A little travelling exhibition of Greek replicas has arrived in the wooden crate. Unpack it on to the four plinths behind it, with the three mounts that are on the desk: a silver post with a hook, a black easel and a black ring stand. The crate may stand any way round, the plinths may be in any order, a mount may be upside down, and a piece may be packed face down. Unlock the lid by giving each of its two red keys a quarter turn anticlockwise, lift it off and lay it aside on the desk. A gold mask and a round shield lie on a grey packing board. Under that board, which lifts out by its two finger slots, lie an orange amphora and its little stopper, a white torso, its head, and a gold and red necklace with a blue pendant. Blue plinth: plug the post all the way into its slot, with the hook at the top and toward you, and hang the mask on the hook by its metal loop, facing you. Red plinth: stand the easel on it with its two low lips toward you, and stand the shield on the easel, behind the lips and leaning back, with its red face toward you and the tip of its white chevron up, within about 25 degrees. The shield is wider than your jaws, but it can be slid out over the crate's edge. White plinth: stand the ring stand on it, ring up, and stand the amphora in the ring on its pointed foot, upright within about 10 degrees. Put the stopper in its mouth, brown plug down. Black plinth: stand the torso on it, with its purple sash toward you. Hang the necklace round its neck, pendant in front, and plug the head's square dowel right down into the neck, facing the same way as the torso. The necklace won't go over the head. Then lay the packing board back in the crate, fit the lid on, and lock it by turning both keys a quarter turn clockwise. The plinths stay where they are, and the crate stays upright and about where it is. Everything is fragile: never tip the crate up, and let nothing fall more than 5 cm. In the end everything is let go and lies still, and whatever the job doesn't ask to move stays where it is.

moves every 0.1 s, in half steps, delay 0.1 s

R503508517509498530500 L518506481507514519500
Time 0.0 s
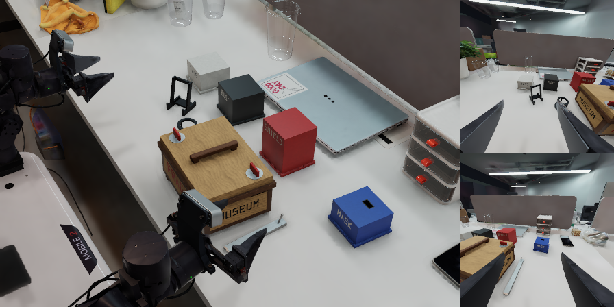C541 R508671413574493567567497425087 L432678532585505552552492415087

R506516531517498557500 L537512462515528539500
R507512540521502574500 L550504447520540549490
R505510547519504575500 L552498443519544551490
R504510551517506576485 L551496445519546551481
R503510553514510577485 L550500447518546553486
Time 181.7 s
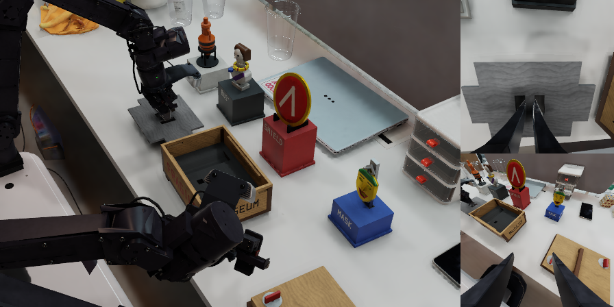C541 R505672406545553572585499447059 L464712530515599507547499412013

hold
hold
L489460483499498504490
L480420465497496508490
L494402448498494506490
L509412443498494503490
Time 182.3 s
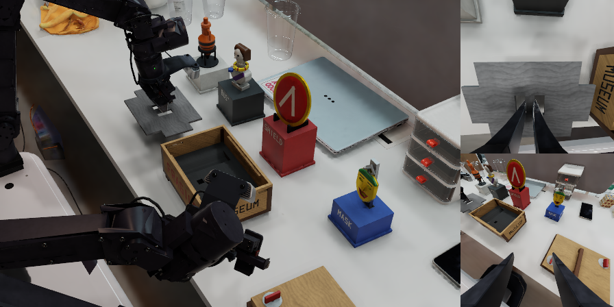C541 R505672406545553572585499447059 L463699525513599508548500412014

L534434420499494502490
L555446402500496500490
L568478384
L568504384502496501490
L564522386
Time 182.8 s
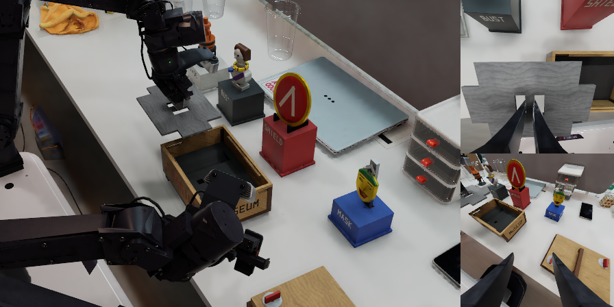C541 R505672406545553572585499447059 L478688501514599508547500412014

L562528392502498501490
L557528408
L550528418
L541522438501498498490
L535516451
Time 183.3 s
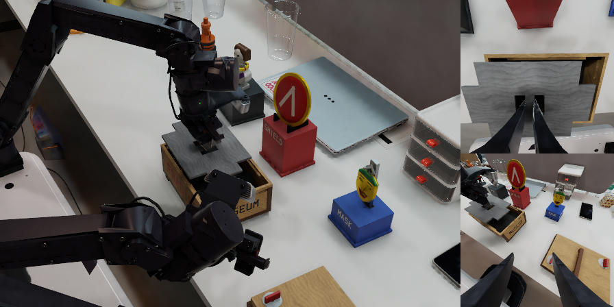C541 R505672406545553572585499447059 L491694478515599508546500411014

L520508477
L506506494
L498504503
L501504503
L501504503
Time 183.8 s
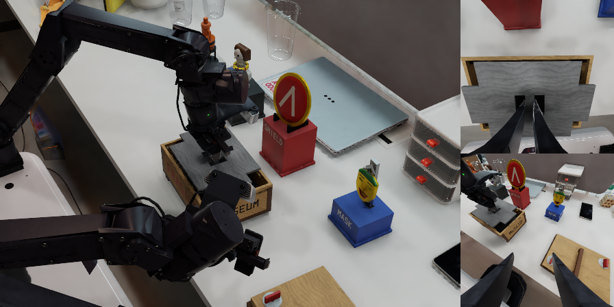C541 R505672406545553572585499447059 L494695475515598508547500412014

L501504503
hold
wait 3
L503502499
L504504498
L503510499
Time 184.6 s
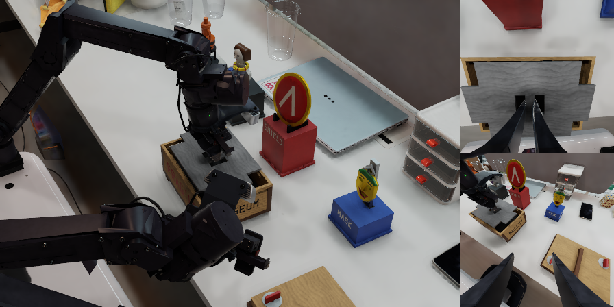C541 R505672406545553572585499447059 L494695475515598509547501412014

L500514500
L500516500
L500514500
L500512500
L500506500
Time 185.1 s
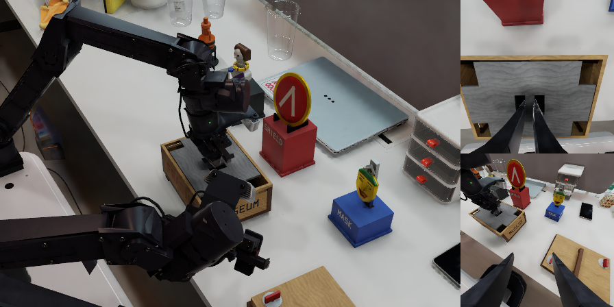C541 R505672406545553572585499447059 L494699475514599509547501412014

hold
hold
hold
hold
L500502500500500500514
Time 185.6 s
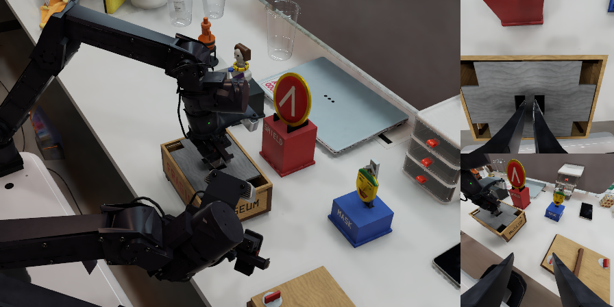C541 R505672406545553572585499447059 L494699475515598509547501412014

L501502498500500500514
L500500500500500500511
hold
hold
hold
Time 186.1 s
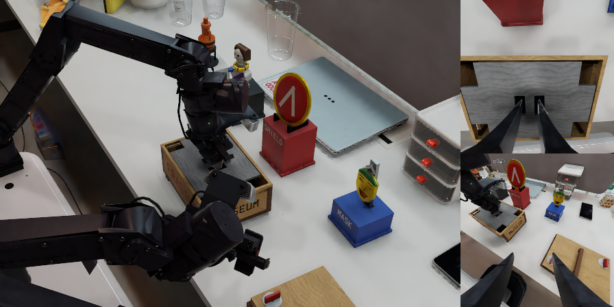C541 R505672406545553572585499447059 L494699475515598509547501412026

hold
R534528477487516513500 L497474498
R567556453471532526500 L493448496499502502500
R590580437457542539486 L487450501496504499500
R597584435457542543486 L478470504493504500500
R592582438457542546484 L462464518486508496500
R581576443457542546491 L452444528483510489500
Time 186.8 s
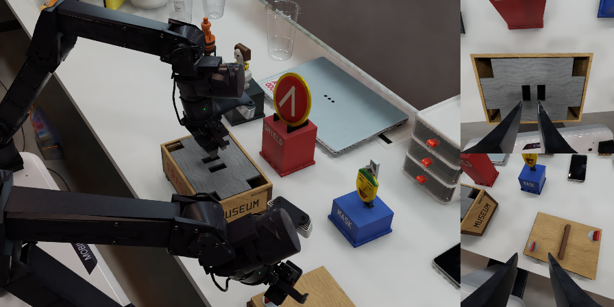C541 R524690394537584540566506425042 L490691477515599506546498411026

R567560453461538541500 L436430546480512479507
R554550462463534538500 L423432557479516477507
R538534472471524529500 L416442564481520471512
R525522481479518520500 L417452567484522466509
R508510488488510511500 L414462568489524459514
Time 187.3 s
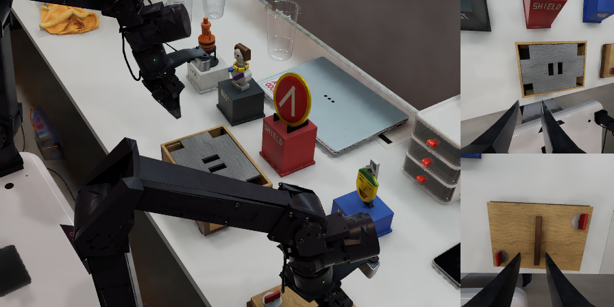C541 R538700387518598510547501412038 L469676493533594490536478410041

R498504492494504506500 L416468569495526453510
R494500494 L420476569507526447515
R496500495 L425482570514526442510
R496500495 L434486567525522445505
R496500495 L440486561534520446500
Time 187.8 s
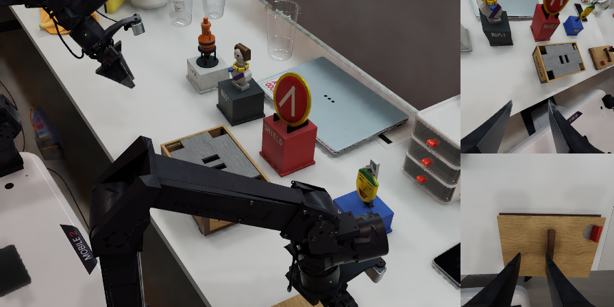C541 R538701387516598508546500411038 L447673513565576490516473405059

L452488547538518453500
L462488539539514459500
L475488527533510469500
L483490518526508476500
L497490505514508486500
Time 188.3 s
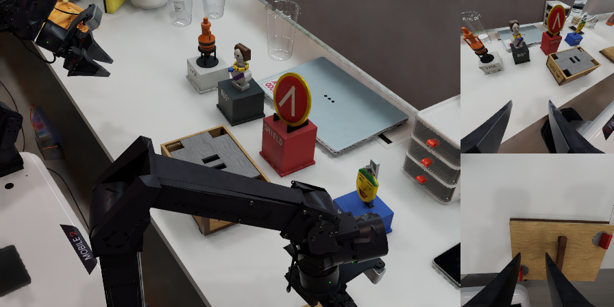C541 R537701386516598507546499411038 L436672523582557505509496400059

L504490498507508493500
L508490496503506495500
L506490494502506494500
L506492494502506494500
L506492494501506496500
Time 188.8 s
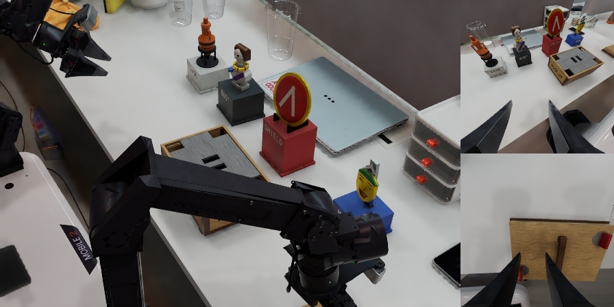C541 R537701386516598507546499411038 L436672523583555505507499400059

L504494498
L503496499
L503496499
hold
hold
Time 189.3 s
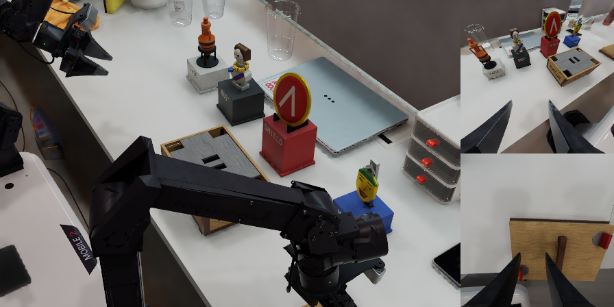C541 R537701386516598507546499411038 L436671523584554504505499400059

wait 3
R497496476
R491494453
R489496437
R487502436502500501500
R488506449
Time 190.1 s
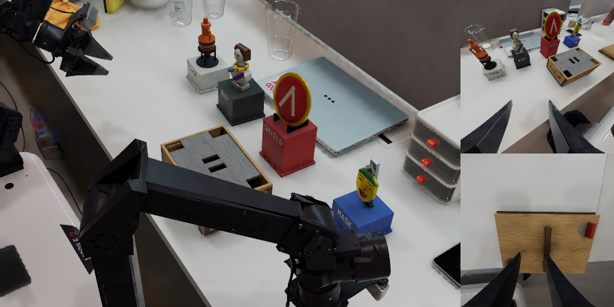C541 R536700375517598506543498410038 L436671523584554504505499400059

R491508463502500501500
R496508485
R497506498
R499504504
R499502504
